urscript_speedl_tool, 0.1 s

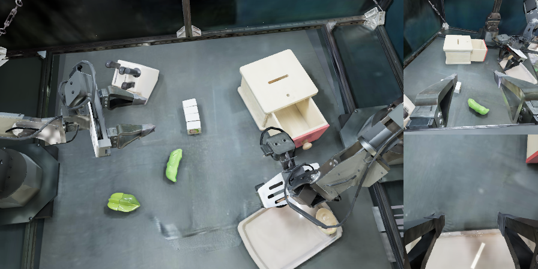R 153 780 217, -24 93 27, 91 11 41, 63. L -125 589 316, 91 29 28, 32 -11 -94, 63. Camera 832, -2 91 42, 100 2 0

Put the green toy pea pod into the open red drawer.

speedl(in_tool([0.046, -0.096, 0.014, -0.20, 0.15, 0.15]), a=5) # right
rq_move(0) # right
speedl(in_tool([0.074, -0.015, -0.044, 0.00, 0.00, 0.00]), a=5) # left
rq_move(0) # left
